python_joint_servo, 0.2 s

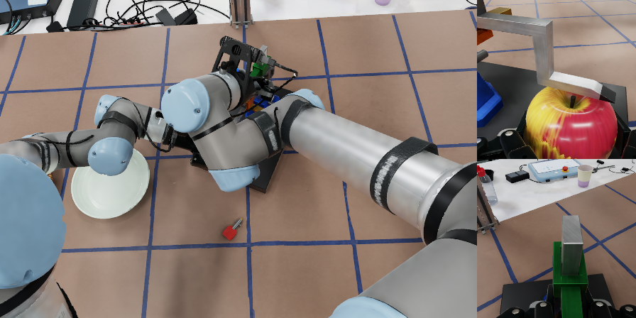R joints 121 -57 93 -158 -133 49, 659 -41 183, 66 -40 -64, -51 -86 0, 27. L joints -87 -125 -109 -58 27 113, 540 22 64, -13 -90 -41, -99 14 0, 73. Camera 171 -20 808, 41 4 -91, -2 -100 -5
right.servo_j([2.104, -0.992, 1.619, -2.749, -2.317, 0.855])
right.gripper.move(0.027)
left.servo_j([-1.526, -2.182, -1.901, -1.013, 0.470, 1.981])
left.gripper.move(0.073)

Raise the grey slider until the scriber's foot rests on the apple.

right.gripper.move(0.000)
left.servo_j([-1.527, -2.183, -1.901, -1.013, 0.469, 1.981])
left.gripper.move(0.089)
